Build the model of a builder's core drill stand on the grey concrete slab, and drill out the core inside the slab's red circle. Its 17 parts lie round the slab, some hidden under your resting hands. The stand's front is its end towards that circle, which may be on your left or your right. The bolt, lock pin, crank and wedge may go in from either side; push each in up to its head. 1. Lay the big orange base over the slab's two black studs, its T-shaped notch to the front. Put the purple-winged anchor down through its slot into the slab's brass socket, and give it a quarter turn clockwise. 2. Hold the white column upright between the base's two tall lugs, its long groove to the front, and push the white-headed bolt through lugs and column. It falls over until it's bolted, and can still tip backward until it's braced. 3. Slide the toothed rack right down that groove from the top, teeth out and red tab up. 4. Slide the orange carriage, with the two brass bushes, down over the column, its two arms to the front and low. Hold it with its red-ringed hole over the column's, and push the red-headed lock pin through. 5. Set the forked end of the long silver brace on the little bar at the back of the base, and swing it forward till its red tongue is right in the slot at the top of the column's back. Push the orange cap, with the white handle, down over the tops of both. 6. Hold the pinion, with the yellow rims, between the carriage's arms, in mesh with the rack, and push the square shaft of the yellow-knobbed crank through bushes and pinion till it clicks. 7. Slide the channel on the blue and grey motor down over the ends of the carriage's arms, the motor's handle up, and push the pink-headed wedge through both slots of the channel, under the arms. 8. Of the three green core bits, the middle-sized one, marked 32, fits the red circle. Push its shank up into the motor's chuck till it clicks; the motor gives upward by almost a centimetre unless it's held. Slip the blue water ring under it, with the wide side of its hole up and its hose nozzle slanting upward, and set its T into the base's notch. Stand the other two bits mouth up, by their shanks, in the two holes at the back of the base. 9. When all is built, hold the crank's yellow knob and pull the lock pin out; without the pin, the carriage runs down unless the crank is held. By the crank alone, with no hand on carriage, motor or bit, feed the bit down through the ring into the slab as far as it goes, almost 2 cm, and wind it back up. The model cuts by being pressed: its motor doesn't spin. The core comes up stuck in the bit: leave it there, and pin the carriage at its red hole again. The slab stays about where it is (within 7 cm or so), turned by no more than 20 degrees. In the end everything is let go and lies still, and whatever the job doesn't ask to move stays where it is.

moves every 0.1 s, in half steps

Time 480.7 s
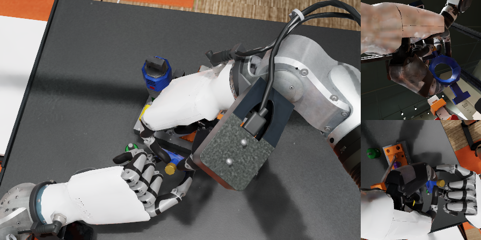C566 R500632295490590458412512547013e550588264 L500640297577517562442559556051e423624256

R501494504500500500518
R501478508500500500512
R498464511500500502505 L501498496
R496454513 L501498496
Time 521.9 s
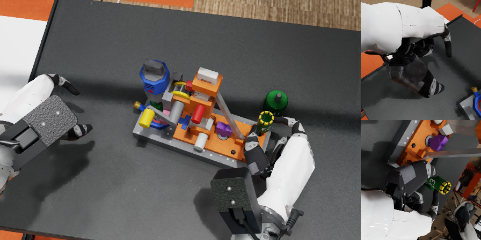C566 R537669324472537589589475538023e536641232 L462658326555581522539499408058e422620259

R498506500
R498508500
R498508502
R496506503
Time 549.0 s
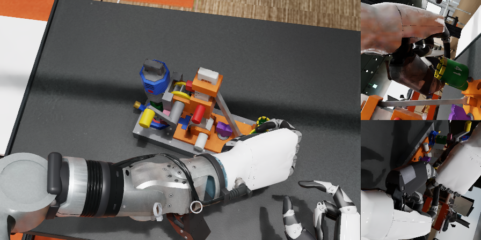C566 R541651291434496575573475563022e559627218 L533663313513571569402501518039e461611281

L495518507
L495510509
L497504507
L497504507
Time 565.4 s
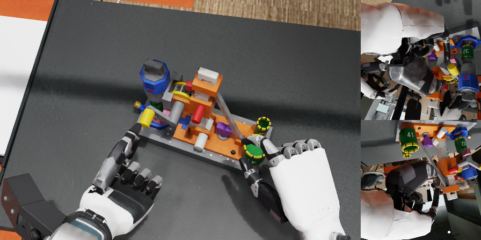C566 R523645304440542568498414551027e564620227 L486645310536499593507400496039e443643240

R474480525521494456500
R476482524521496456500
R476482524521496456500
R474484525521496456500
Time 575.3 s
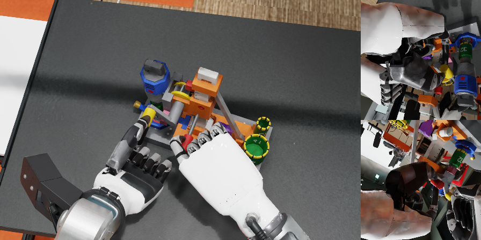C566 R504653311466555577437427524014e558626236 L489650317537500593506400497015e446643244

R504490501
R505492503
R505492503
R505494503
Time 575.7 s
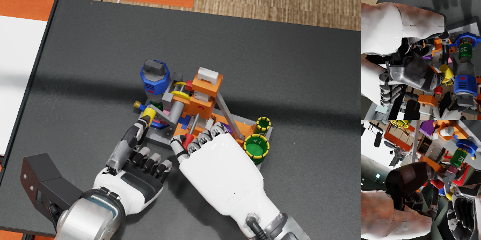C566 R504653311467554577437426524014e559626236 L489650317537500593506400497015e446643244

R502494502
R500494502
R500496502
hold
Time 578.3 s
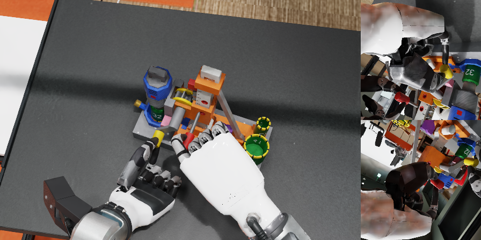C566 R504652311467553578437426524013e559626236 L492671316535499594489401503015e452645235

L524518488497502494492
Re502500500 L519512491e504500499
L522512488497504496492
Re502500500 L520510489495504497492e497500505
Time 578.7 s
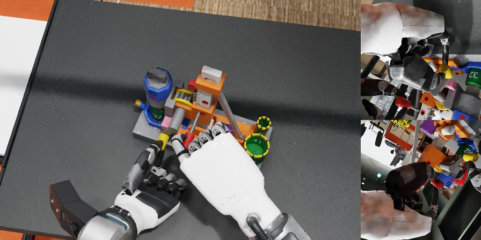C566 R504652311467553578437426524013e559626236 L494672316535498594488401502015e454645234

L524514488495502495492
Re502500500 L524512488493504495492e499500504
L526514486493504495492
Re500500500 L524508486493504495492e501500504
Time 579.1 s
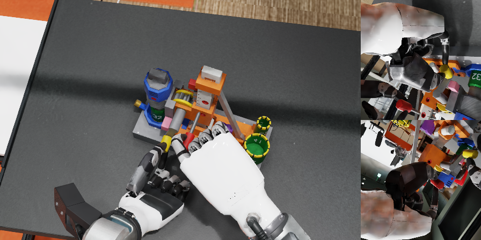C566 R504652311467553578437426524013e559626236 L495673315534498594486401503015e454645234

L528510485495504495492
Re502500500 L526510488495504495492e501500504
L530508485495506495492
Re502500500 L526506486493506495492e499500504
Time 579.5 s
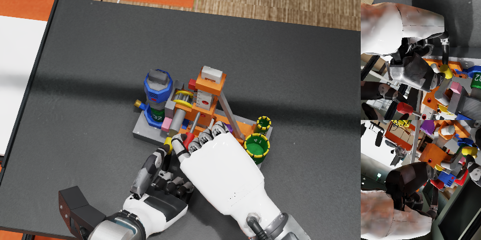C566 R504652311467553578437426524013e559626236 L496674314533498594485401503015e454645234

L530506485493506493492
Re502500500 L530506485493506495492e501500506
L536504484495506493492
L538504482493508493492
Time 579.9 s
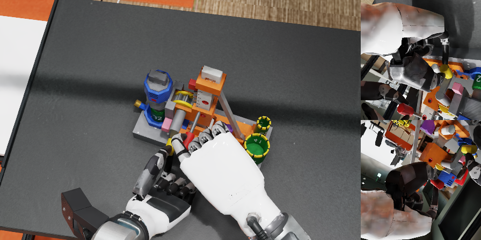C566 R504652311467553578437426524013e559626236 L497674314532499595483402504015e454645235

L536502482495508493492
Re502500498 L532502485495508495492e503500504
L536498484495508493492
Re502500498 L534500484495510493492e499500506
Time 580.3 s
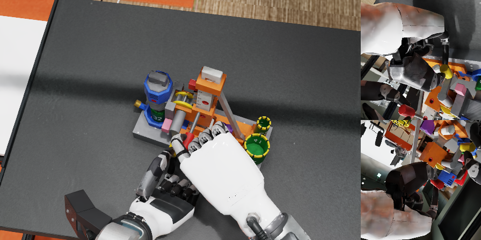C566 R504652311467553578437426524013e559626236 L499674313531500595482402506015e454645235

L536498484495510493492
L536496484497510492492
L538494482497508492492
Re502500500 L536492484497508492492e503500504
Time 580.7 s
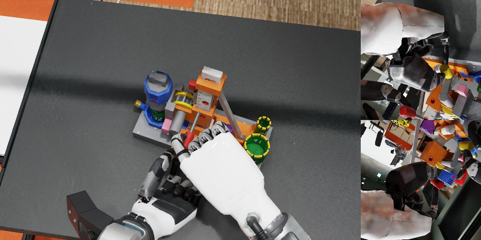C566 R504652311467553578437426524013e559626236 L500674313531500595480402507015e454645235

L539490481496510490492
L538492484497510492492
L534490486497510492492
L532492487499510494492
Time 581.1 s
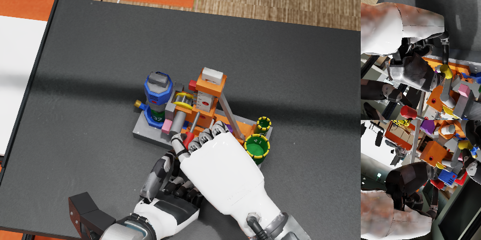C566 R504652311467553578437426524013e559626236 L500674313530501595479403508015e454645236

L532492487499510494492
L532492487499512494492
L532492487499512494492
L530492487499510494492
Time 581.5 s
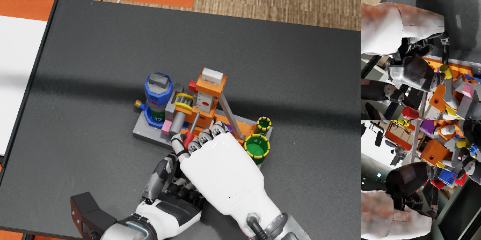C566 R504652311467553578437426524013e559626236 L502674312533502594478403509015e454645236

L523492490501508496492
L508494499
hold
hold
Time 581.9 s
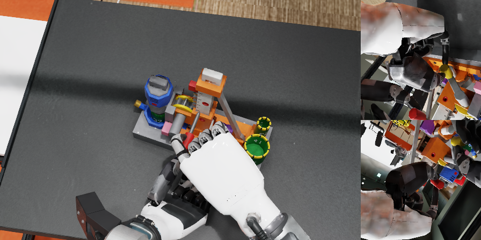C566 R504652311467553578437426524013e559626236 L504674311535501594477403510015e454645236

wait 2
L504496497500500498492
L512490496499500496492
L510492496
L508494497
L508494497
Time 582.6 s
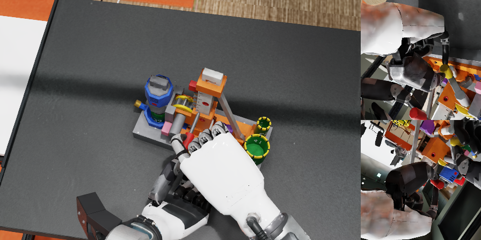C566 R504652311467553578437426524013e559626236 L505673311535502594476403510015e455645236

L508494497
L508494497
L508494497
L506496497
L506496499
L506496499
L506496499
L506496499
L506496499
L506496499
L504496499
L504498499
L504498499
L504498499
hold
L504498499
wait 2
L498504500500502502492
L494508501503502504492
L488514504503500506492
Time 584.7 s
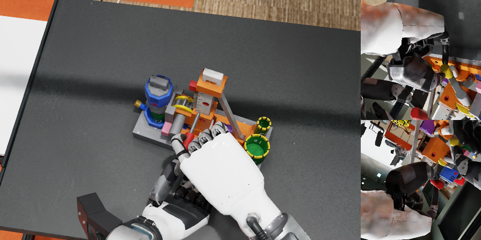C566 R504652311467553578437426524013e559626236 L505673311535501594476403510015e455645236

L481518509503500508492
L475522510501498508492
L469524511502498510492e501500494
L462524514500494512492e507500491
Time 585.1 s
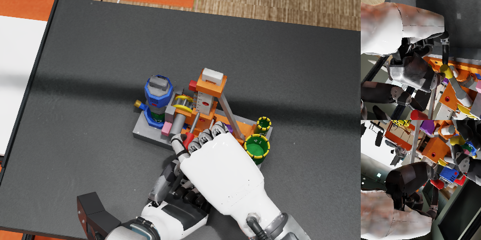C566 R504652311467553578437426524013e559626236 L505674311537498593476403507015e454645235

L456522515500494514492
L450520518499494516492
L446518519498492514492
L442514520501490516492e501500492
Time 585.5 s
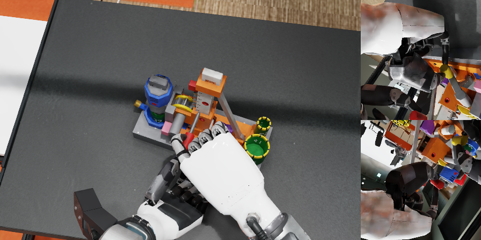C566 R504652311467553578437426524013e559626236 L504674311541498591480402507015e454645235

L439510522501488516492e502500489
L431506526501486516492
L428504528503486516492
L426498531503484516492
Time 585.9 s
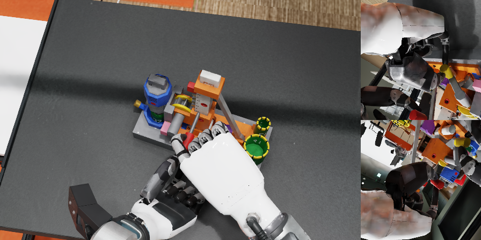C566 R504652311467553578437426524013e559626236 L503674311545500589485401507015e455645234

L422492533505480515492
L417486536505478515492e495500495
L411482539507476515492e495500495
L410478541508476513492
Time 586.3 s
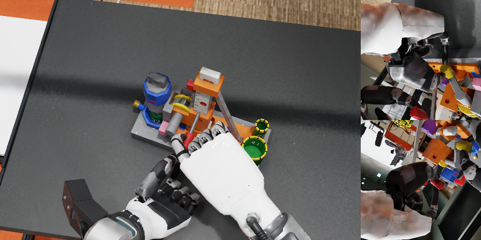C566 R504652311467553578437426524013e559626236 L501673311547503588490401509015e455645233

L410470543510474513492
L412462545512474510492
L413454549514472510492
L419446550516472510491
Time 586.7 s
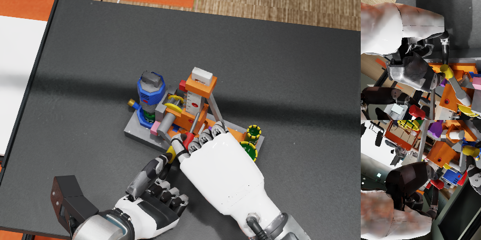C566 R504652311467553578437426524013e559626236 L497672310548508587497401511015e453645233

L425438551517472507491e499500506
L432430552521474505491e501500506
L438420553525476502491
L446412554527478502491
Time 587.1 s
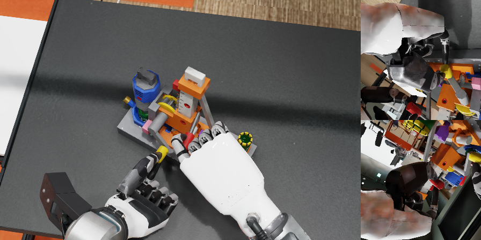C566 R504652311467553578437426524013e559626236 L492671310545514588504401514015e454645233

L454406552528478499491
L464402551528480497491
L472396549530482495491
L480394548532482495491
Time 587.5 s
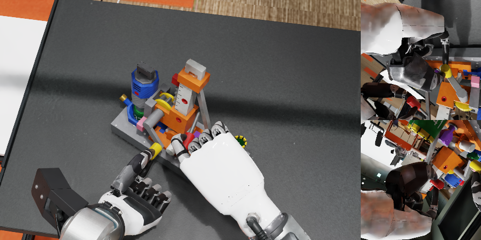C566 R504652311467553578437426524013e559626236 L490667310543517589509401515017e454645233

Re502500500 L482402548533484492491e501500520
L485400547533484490490
L487398545533486492490
Re502500498 L483412543529484493490e498500525
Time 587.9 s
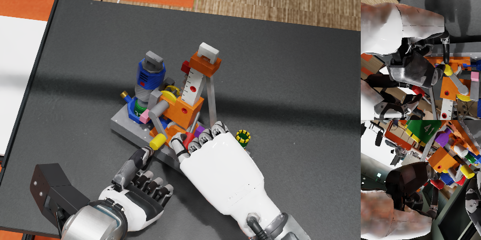C566 R504652311467553578437426524013e559626236 L491659312541511591509401508010e455645235

L486416537527486493492
Re502500500 L488444528517488495500e492498524
R526494522502512498492 L500500500500500500500
R514496510502506500492 L500500500500500500500
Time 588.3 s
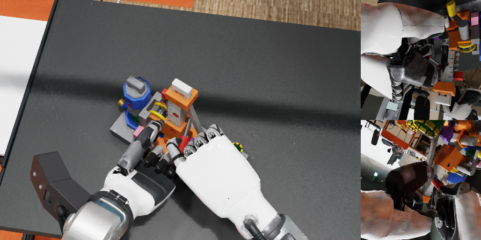C566 R503652310465553577436426522013e559626236 L496645316544492589503401490000e455645238

R511498506 L492506501
R509498507 L477516506492490501500
R507500503 L469526507490488504500
R504502501 L467526510490488504500e503500493
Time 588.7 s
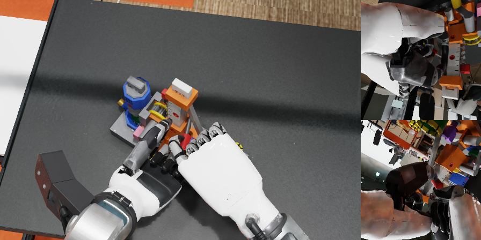C566 R504652310466553578437426522013e559626236 L498643315547489588501401487000e455645239

R504500501 L467526510488488504500e503500493
L463528510488486504500
L469526507490488504500
L481516505494492501500
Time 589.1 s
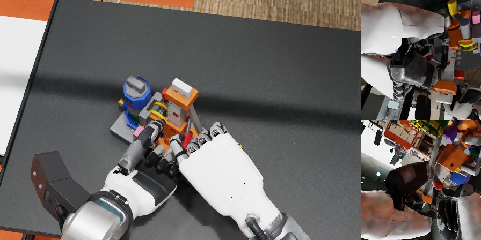C566 R504652311466553578437426523013e559626236 L495646316544493590502400491000e456645238

L490510502
L494506501
hold
hold
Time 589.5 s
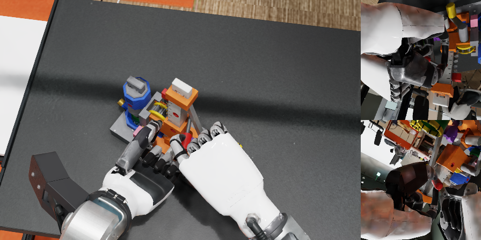C566 R504652311466553578437426523013e559626236 L494646316542494590503400492000e455645237

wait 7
L483500493
L465502484
L455516471500504502538
L455528463503508504538
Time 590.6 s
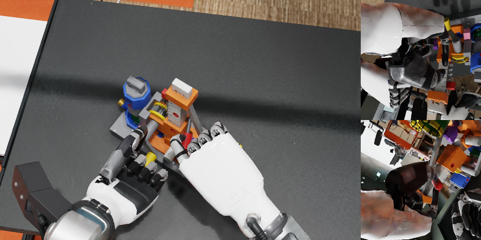C566 R504652311466553578437426523013e559626236 L488650313542496590505400493020e450644233

L473522472502508502525
R497498492 L482530475502510502506
R493496483 L483542472503514504500
R490494479 L480560465499516508500
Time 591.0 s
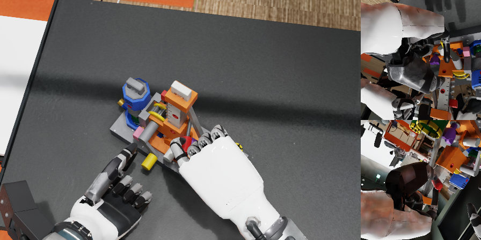C566 R504652309467554577437426525013e559626234 L483657307549497587508401492032e443643226

R491492483 L486546474499512506500
R491490483 L489538482501508504500
R491490481 L489536484501508504500
R489490480 L488538486499508504500
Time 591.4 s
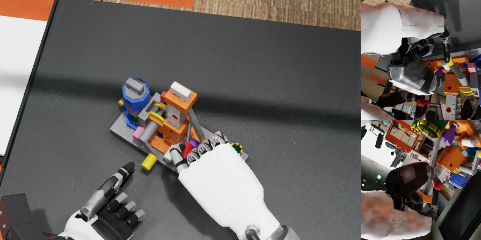C566 R504651307468554578437426525013e560625232 L482665303554499584510401492032e439641223

R489490482 L488532488499506504500
R483492481502494502492 L489526492499504504500e500498490
R481494485502494502492 L489518494e505500491
R479496481502492502492 L492514501
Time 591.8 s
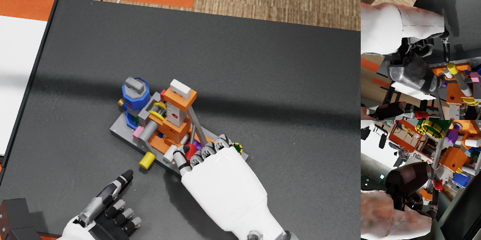C566 R505651306470554579437426526013e561625231 L481669301557500582511401492032e439640222

R476496478502492502492 L499510506
R475494472500492502492 L502512510
R475494470500492502492 L504510512
R475494472500492502492 L506510509
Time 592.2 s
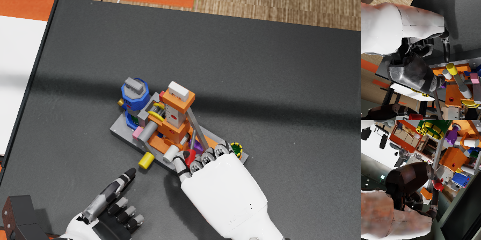C566 R505650303470554579437427527013e561625229 L482670303557500582511401492032e440641223

R474494478502490502492 L503508506
R475496484502490502492 L498504502
R477498486500492502492
R478498487500492502492
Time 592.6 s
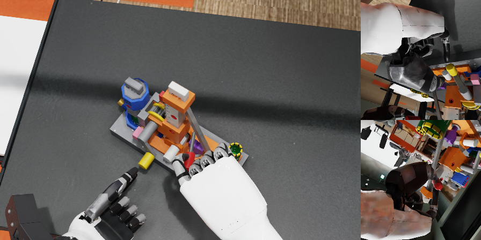C566 R505650303470554579437427526013e561624229 L483671303557500582512401493032e440641224

R478496487500492502492
R478498487502490502492
R480498489502492502492
R487498492
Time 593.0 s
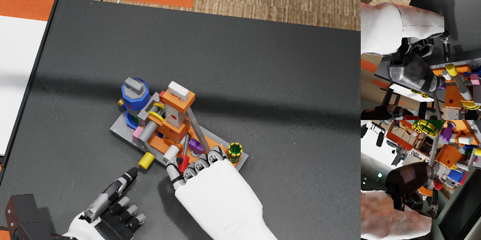C566 R503650301468553578437426524013e561625229 L483671303557500582512401493032e440641224

R493498497
hold
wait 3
Le472492515
Le448482531
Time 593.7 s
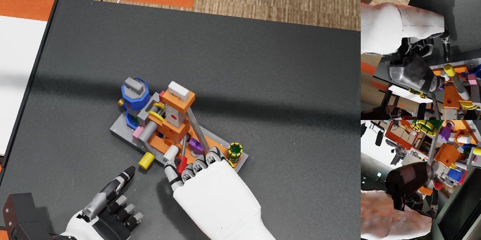C566 R502650301467553578437426523013e561625229 L481671304557501582514401491032e438640225

L504502497e436474545
L511502494497502494500e445472550
L502504498e447468557
L495506497
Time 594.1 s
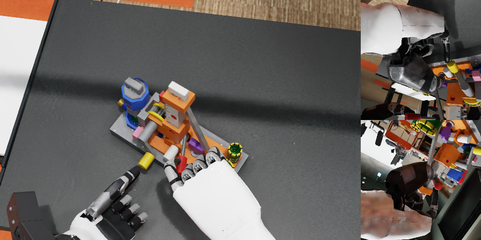C566 R502650301467553578437426523013e561625229 L484670304559499581511401491032e429637232

L488508498
L484508501
L487504504
L490502504
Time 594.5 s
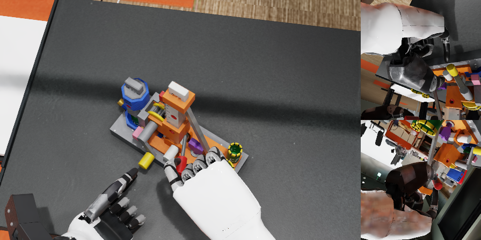C566 R502650301467553578437426523013e561625229 L483671303558501582512401493032e427636234

L494500503
hold
hold
hold
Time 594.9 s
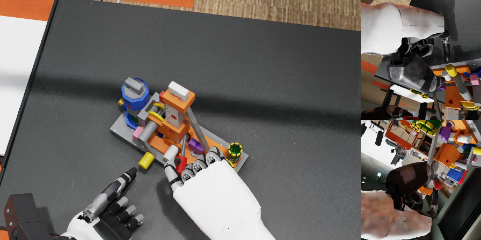C566 R502650301467553578437426523013e561625229 L482671303557501582512401492032e427635235

L504508512
L508516521502502500500
L507520517
L508520511e523518494
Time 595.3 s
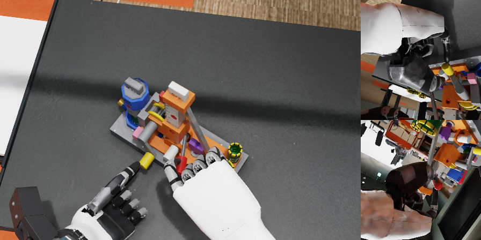C566 R502650301467553578437426523013e561625229 L484673306558500581512401491032e429636237

L510516511e529520489
L504508513
L496508515501500506500
L502508512
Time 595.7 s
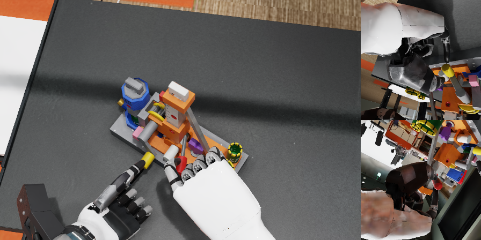C566 R502650301467553578437426523013e561625229 L485674308558500581511401492032e432639236

L506508513e526514496
L503508508e525514490
L499506508
L497508507
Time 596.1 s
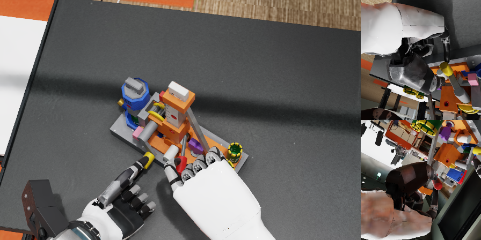C566 R502650301467553578437426523013e561625229 L487675309558500581511401492032e435640235

L501508504
L500504502
L503502504500500502485
L505500505500500502485
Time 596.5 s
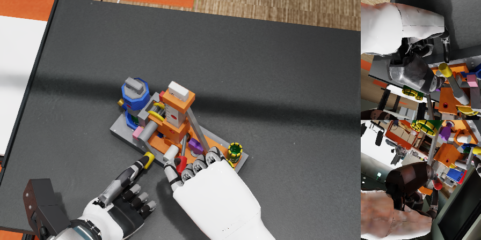C566 R502650301467553578437426523013e561625229 L487675310558500581511401492027e436641236

L503502506500500502474e515508495
L500502502500500502481e513506492
L496502503500500502492
L500500500500502502492
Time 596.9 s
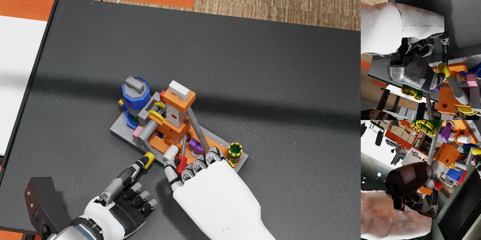C566 R502650301467553578437426523013e561625229 L487675310558500582511401492015e437641235

L500502500500500502492
hold
hold
hold
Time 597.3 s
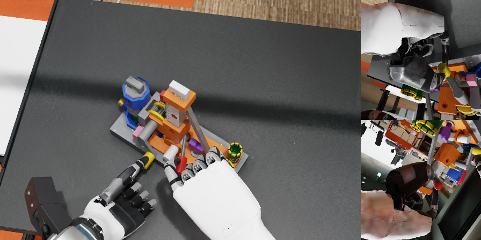C566 R502650301467553578437426523013e561625229 L487675310558500582512401492015e438641235

hold
L509498494
L516496489
L522492484
L525488482
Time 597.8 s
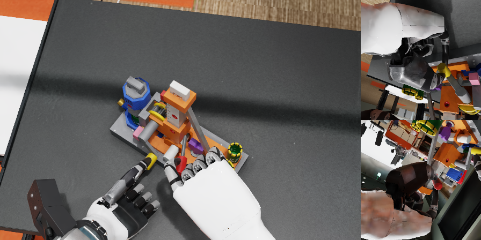C566 R502650301467553578437426523013e561625229 L488675309557500582513401492015e439642234

L526492486497500494492
L529494489494496491492
L529498493492494487492e534510486
L532498495494494487492e537510488
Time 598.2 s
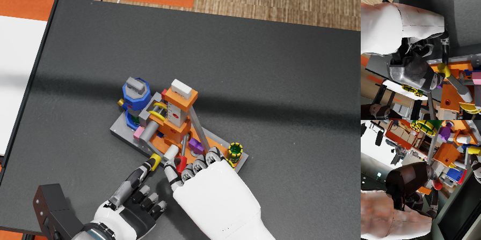C566 R502650301467553578437426523013e561625229 L490674309551501586509401496015e442643233

L534496496494498487492
L538494496496500487492
L544492497495500483492
L548490498495500483492
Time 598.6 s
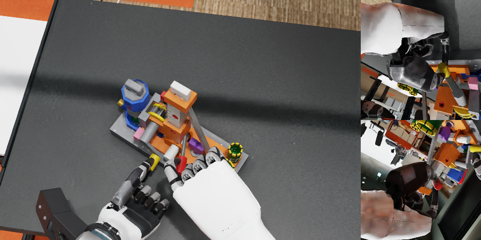C566 R502650301467553578437426523013e561625229 L489676310544503590506400501015e446644231

L555486499497502480492
L561484498496504478492
L564482497498506478492e540504499
L566482497498506476492e542504499
